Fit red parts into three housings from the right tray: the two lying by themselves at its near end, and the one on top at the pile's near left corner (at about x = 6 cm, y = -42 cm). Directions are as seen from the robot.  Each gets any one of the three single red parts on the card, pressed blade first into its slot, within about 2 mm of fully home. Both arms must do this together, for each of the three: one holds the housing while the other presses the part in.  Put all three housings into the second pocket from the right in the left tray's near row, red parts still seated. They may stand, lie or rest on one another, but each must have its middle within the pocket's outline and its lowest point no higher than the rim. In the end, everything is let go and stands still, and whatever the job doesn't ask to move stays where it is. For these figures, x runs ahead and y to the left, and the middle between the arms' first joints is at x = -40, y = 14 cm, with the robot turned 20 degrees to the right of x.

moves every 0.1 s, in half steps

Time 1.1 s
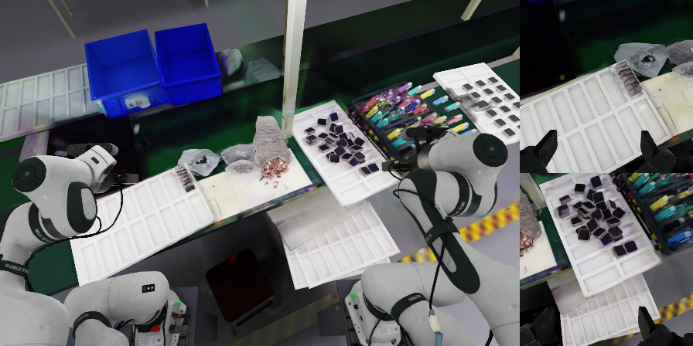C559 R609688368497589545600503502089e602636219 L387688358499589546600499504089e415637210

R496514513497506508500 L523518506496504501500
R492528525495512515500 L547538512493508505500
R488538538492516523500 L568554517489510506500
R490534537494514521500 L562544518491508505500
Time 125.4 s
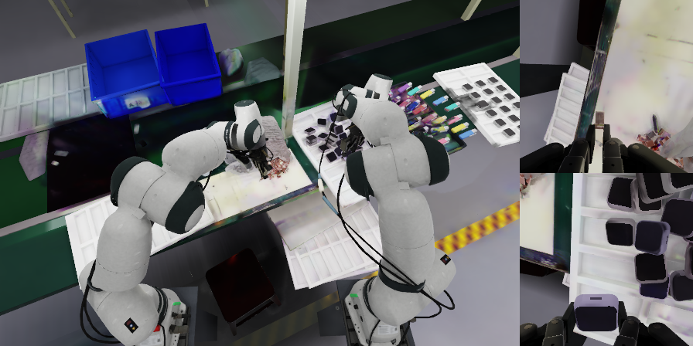C559 R591748424484595475580527553047e577633334 L501752397519594473443533575013e441635318

R419484475511488530490 L479466482485494481490
R408486471513488534490 L475464480481492479490
R429486476510490528490 L479470480486494484490
R425484474510490528490 L475470480487494482490
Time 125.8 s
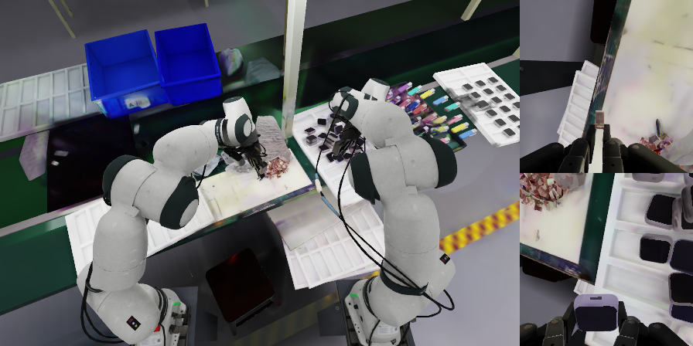C559 R580748420475594477574535558047e577630331 L497749396527590467443543570013e437633319

R421484475512490528490 L475470478487494480490
R409484473513488533490 L472468475486494475490
R431484478512490526490 L477472478489496480490
R429484476512490526490e521472471 L473472479491494480490
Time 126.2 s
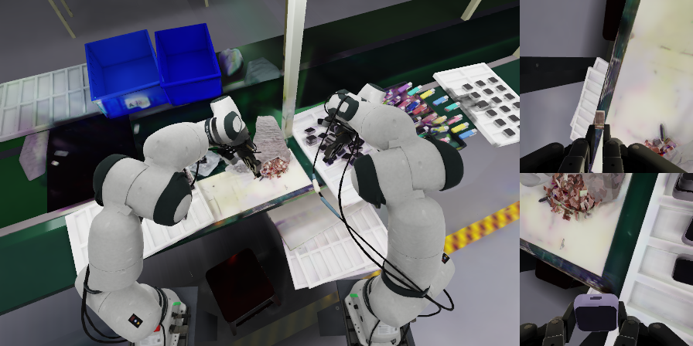C559 R569748416466591478567540563047e578627327 L494746395536586464446551566013e433632320

R423482475512490528490 L473472479491494478490
R411482473513490533490 L471470477490492474490
R434482481512492528490 L475474478491494480490
R434480481512492528490 L473474479493494479490
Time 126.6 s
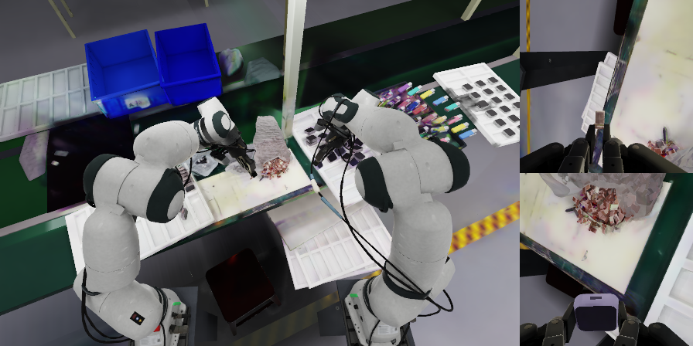C559 R557748412458588479559544568047e579625324 L490744394546580462449559563013e429630320

R430480480511492530490 L473474479493494479490
R416480478513490533490 L471472477494492475490
R438482484512492526490 L477476480495494481490
R436482483512492526490 L475476480495492479490
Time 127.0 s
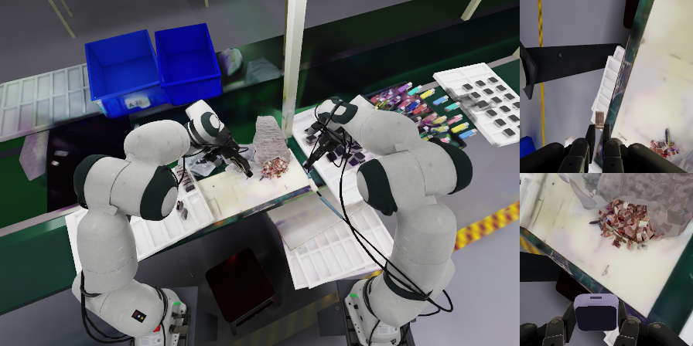C559 R546747408449584479550548572047e579624323 L486742393555575462453565560013e426628320

R432482483512492528490 L475476480496492477490
R418480480513490533490 L471474479496490473490
R439482488512492526490 L475478482497494479490
R435484487512492526490 L473476481499492480490
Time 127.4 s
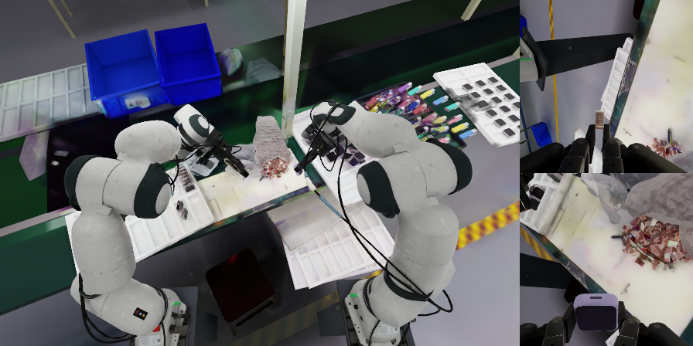C559 R535747404441578479541551575047e578623322 L482741393563568464457570557013e422627319

R431482487514492529490 L475474482500492478490
R418480482513492533490 L473472479500490474490
R439482488512494524490 L479476480499492480490
R437482488512494526490 L475478482501492480490
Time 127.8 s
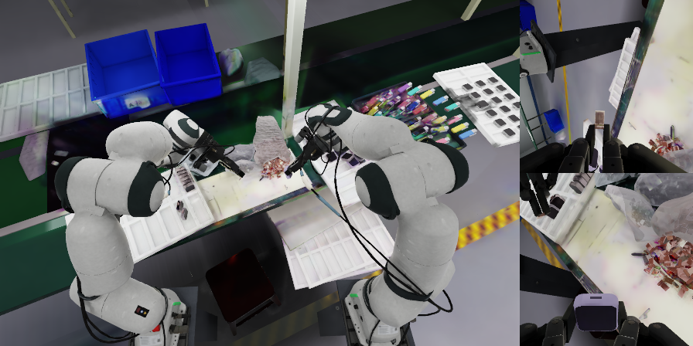C559 R524746400434572478531553579047e577623321 L478739392572562467462574555013e419626318

R431480489514492529490 L475476482504492478490
R417480484515492531490 L473474481504490476490
R437482490512494524490 L476478484501492480490
R435484489512492526490e503504507 L474478484503490480490
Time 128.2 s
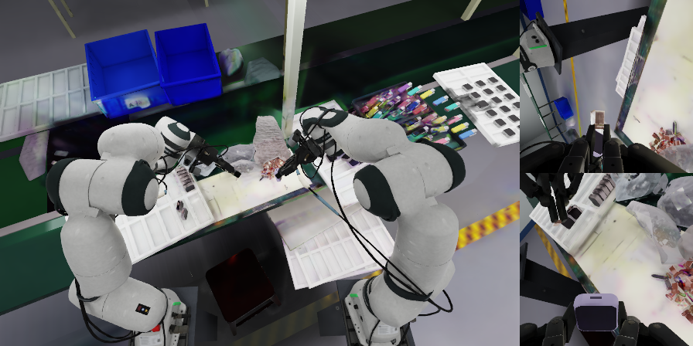C559 R513745396428565477522553582047e576623321 L475738391578555471467577555013e416625318

R429486490512492528490e500508512 L474476484504490478490
R417486488513492533490 L470474483506488477490
R439490498510494526490 L476478484505490483490
R438492498510494526490 L474476486505490483490
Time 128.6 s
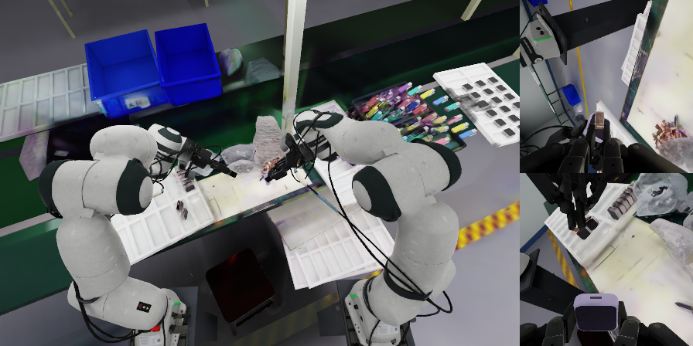C559 R502744392423558476512552585047e575624322 L471737390584548476471578556013e413624317

R431492499512494528490 L474474486507488481490
R417490497513492533490 L470474485508486477490
R437490502510494528490 L474478484507490483490
R433490501510492528490 L472478483507490483490
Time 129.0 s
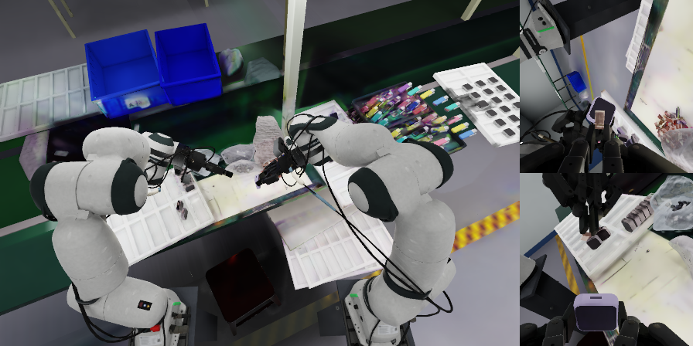C559 R492744387418552475504549587047e573626323 L467735390589541483475578557013e411623316

R426486504509490532490 L474476486509488481490
R411484502510490536490 L472474485509486479490
R430488509509492530490 L476478486507488483490
R426492508508494524490 L474478486509488483490
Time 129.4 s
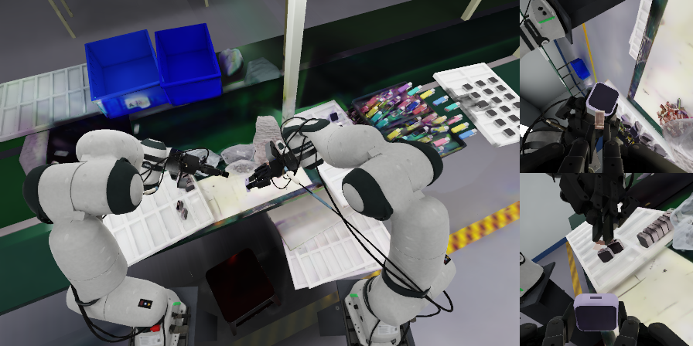C559 R482743383415544472495547588047e570628325 L464734389593534490478578559013e408622315

R422490505509496522490 L474476486509488483490
R412486504507496521490 L474476486511486482490
R426488506507498519490 L478478486509488485490
R434490509506500515490 L484482487506492491490
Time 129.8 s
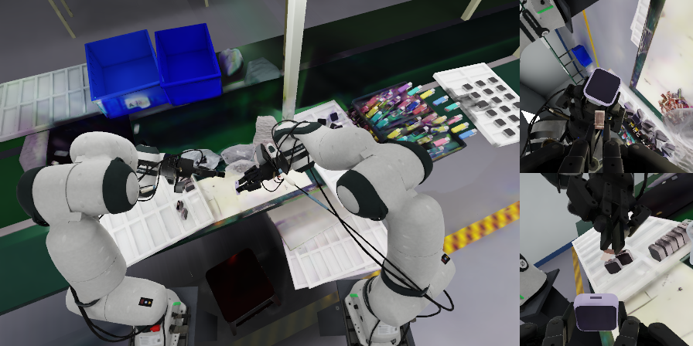C559 R472742380413539469489545588047e567630325 L460732388596528496480576561013e407622314

R443494515506502511490 L492484489503496494490
R448494518505504509490 L497484491
R452496520507504507490 L499484492
R456496521505504507490 L499486492
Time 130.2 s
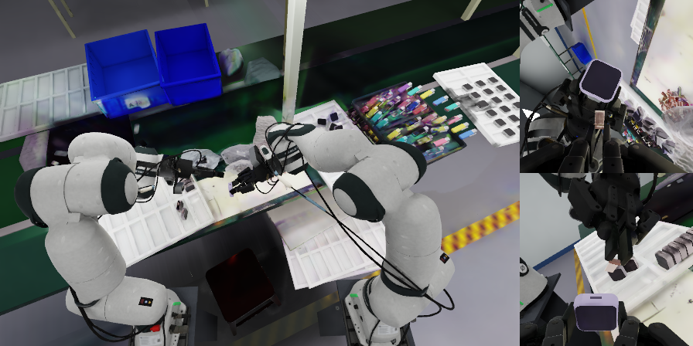C559 R465742378413538469488545589047e565631325 L460732388596527497480576562013e406621314

R462498522505504507490 L499488492
R466498525505504507490 L499488494
R469498525503506507490 L499492496
R469498525503506507490 L500494498
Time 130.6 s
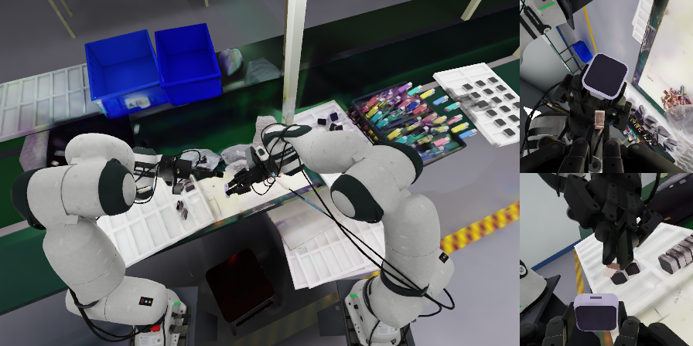C559 R462742376413538469487544589047e564631325 L460730387596526498480576562013e406620313

R469498525503506507490
R473498526503506505490
R479498529503504505490 L502504500
R483498530503504505490 L502504502
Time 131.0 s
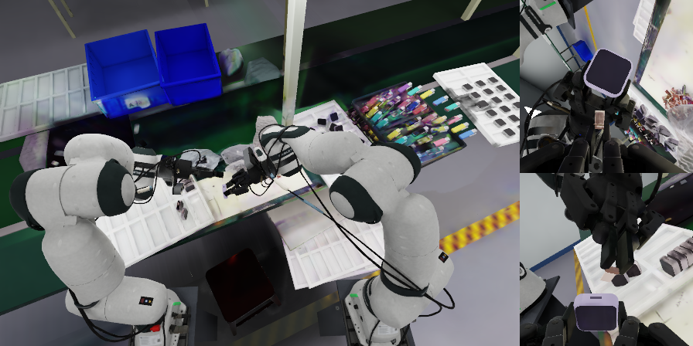C559 R460742376413538469487544589047e563632325 L460730387597526498481576562013e405620312

R487496530503506507490 L500504502
R489498531503506507490 L500504502
R489498531503506505490 L500504502
R492500527503504505490 L500504502
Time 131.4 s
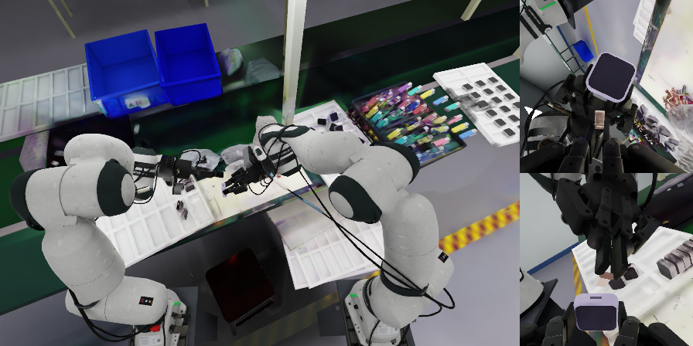C559 R459741378412537470488544589047e563632325 L460730387597526498481576562013e405620312

R495500519 L500504502
R498500512 L500504502
R499500504 L500504502
L500504502
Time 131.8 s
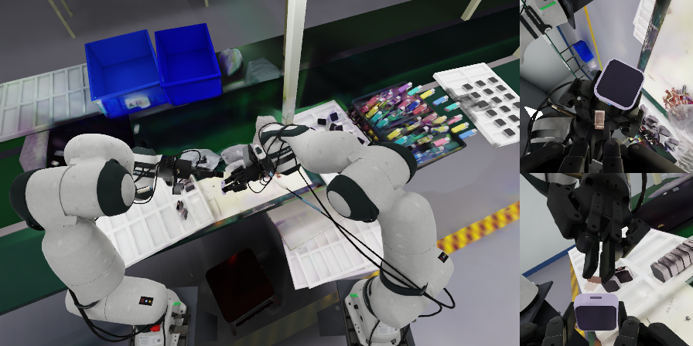C559 R458742380411536472489543590047e562633326 L460730387597526498481576562013e405620312

R501496496 L500504502
R501496496 L500504502
R501496496 L500504502
R501496496 L500504502
R501496496 L500504502
R501496496
R501496496
R503496496
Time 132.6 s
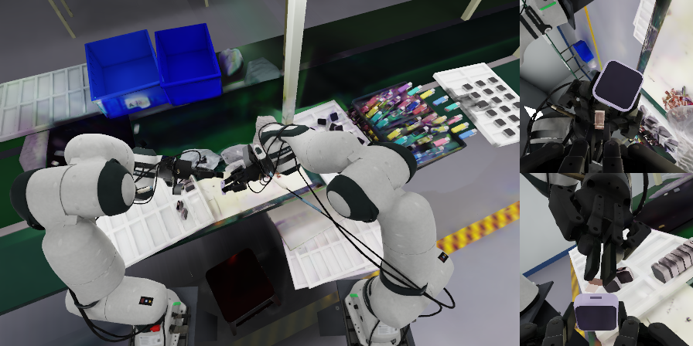C559 R458742380411536472488542590047e562633326 L460730387597526498481576562013e405620313

R503498496
hold
L500504502500500498490
L498508502499500496490
L498510500
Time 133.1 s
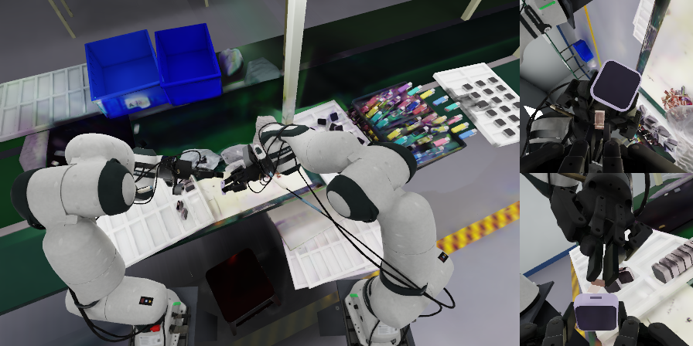C559 R458742380411536471488542590047e562633326 L460731387597526498481576561013e405621313

L498510498
L501506496
L503502496
L503500494
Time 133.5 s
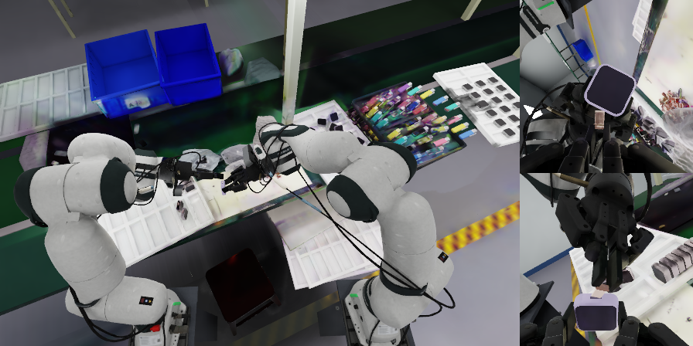C559 R458742380411536471488543590047e562633326 L460733387597526498481577561013e405622314

L501502494
L501500494
L501500494
R500496500 L501500494
R500496500 L501498494
R500496500 L501498494
L501498494
L501500496
hold
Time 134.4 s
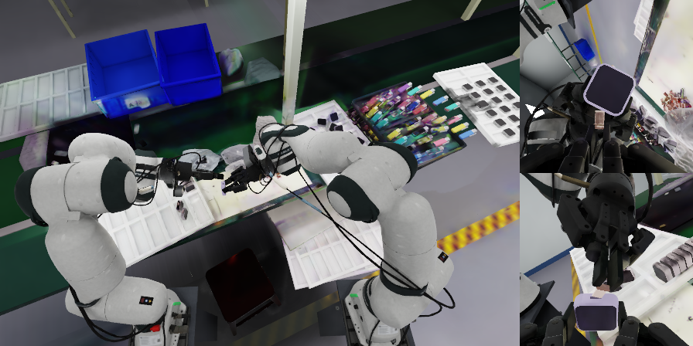C559 R459742379411536471488543590047e562633326 L460733387597524498482577561013e405622315

hold
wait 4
L500498500
L499496504
L498496500
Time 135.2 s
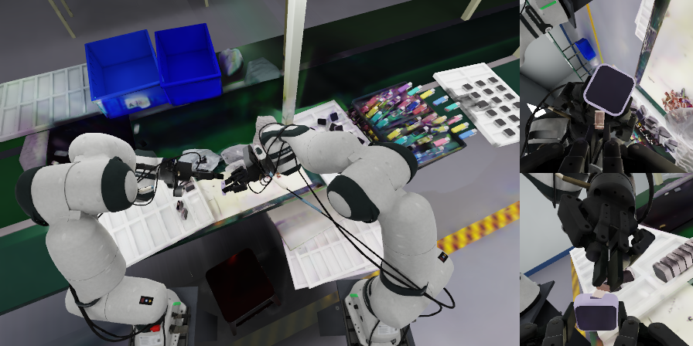C559 R459742379411536471488543590047e562633326 L460733387597524498482577561013e405622315

L498494498
L499498496
L501498496
L501500496
L503502496
L505500497
L507500497
L507500497
L507498497
L505500497
L503502496
L501502496
L499504496
L499504496
L499504496
L499504496
L499502496
L499502496
L499502496
L499502496
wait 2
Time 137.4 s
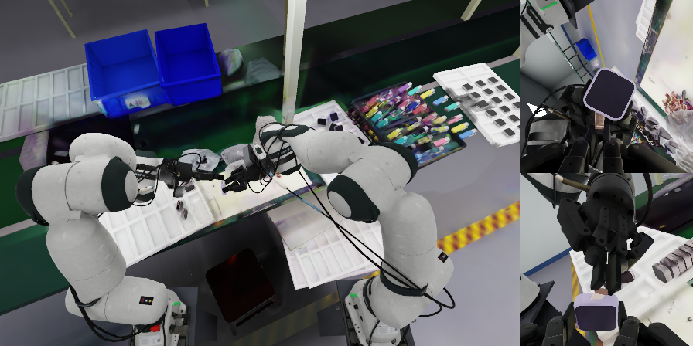C559 R459741380411536471488542590047e562633326 L460733386597524498483577561013e405622315

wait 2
L499500506
L496500510
L496502512
L495502515
L495502515504500501490
L495504515506500499490
L496504512511500496490
L495504507515500494490
L495502505522498491490
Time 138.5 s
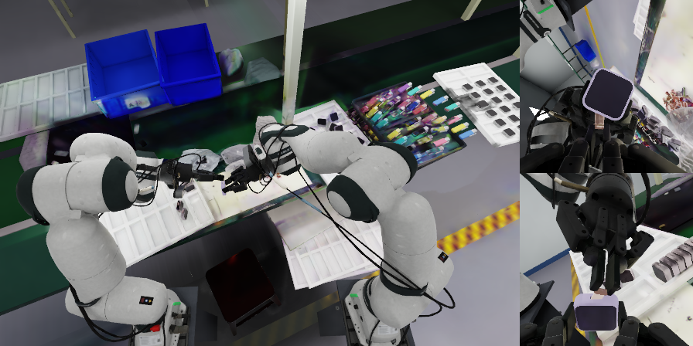C559 R459742380411536471488543590047e562633326 L460734386597524498483575565013e405622316

L496500501528498488490
R500494502 L495496503522496489490
R500494502 L495496505514496490490
R500492502 L495496505505496493490
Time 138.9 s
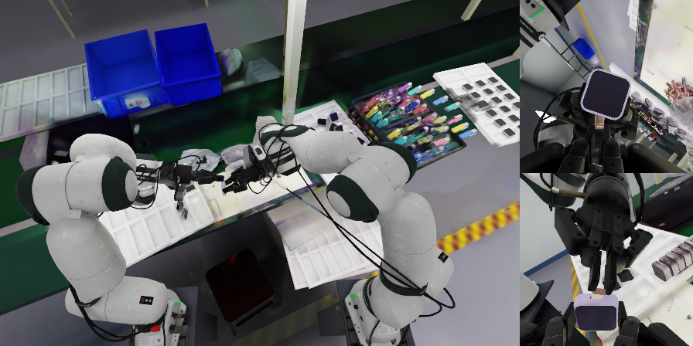C559 R459742380411536471489543590047e562633326 L460734385598521500485567573013e405622316

R500492502 L495496507503498494490
R500494500 L497496508501498494490
R500494500 L497498508
R500494500 L497498506
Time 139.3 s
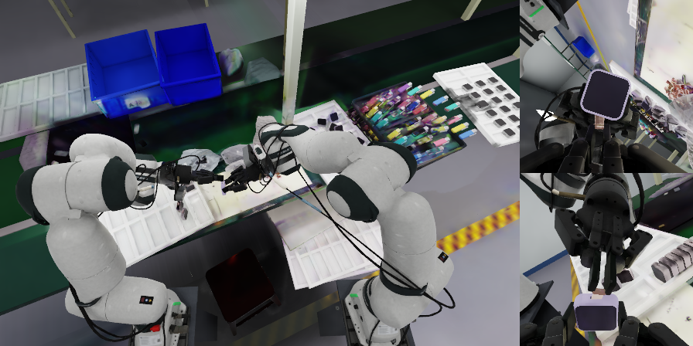C559 R458742380411536472489542590047e562633326 L460734386598520501486567573013e405623316

R500496498 L499500506
R503498496 L499500504
R503498496 L499500504
R503498496 L499500504
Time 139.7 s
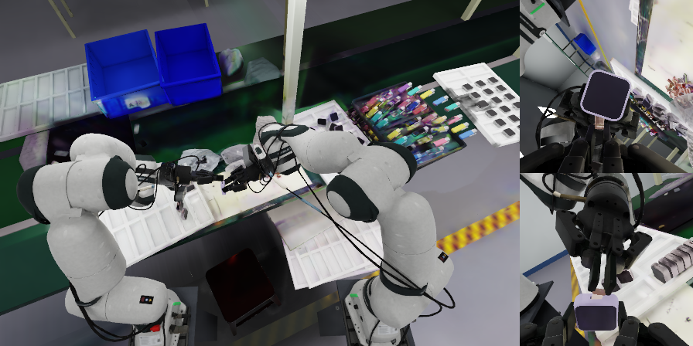C559 R458742380411536472489542590047e562633326 L460734386598518501487567573013e405623317

R503498496 L499500504
R503498496 L499500504
R503498496
R501498496
R501498496
R501500494 L498500500508498499490
R501500494 L498500498517498497490
R501500494 L499500496523496494490
